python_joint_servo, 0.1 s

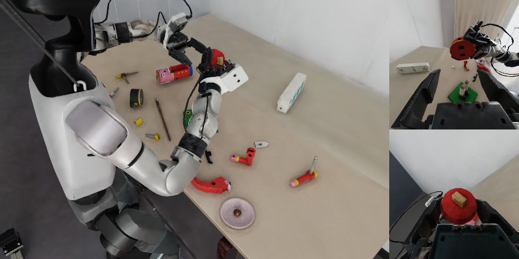R joints -36 -20 9 -6 94 25 -4, 371 8 221, 64 74 21, 52 -21 -83, 62. L joints -68 62 -54 23 -72 3 -60, 360 75 201, 25 -96 -15, -97 -26 1, 72. Camera -66 -547 624, 40 61 -69, 83 -56 0
right.servo_j([-0.633, -0.345, 0.159, -0.105, 1.636, 0.434, -0.074])
right.gripper.move(0.062)
left.servo_j([-1.189, 1.086, -0.944, 0.409, -1.251, 0.059, -1.049])
left.gripper.move(0.072)

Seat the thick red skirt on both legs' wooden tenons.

right.servo_j([-0.636, -0.465, 0.130, -0.222, 1.671, 0.509, -0.245])
right.gripper.move(0.049)
left.servo_j([-1.217, 1.079, -0.996, 0.496, -1.285, 0.225, -1.113])
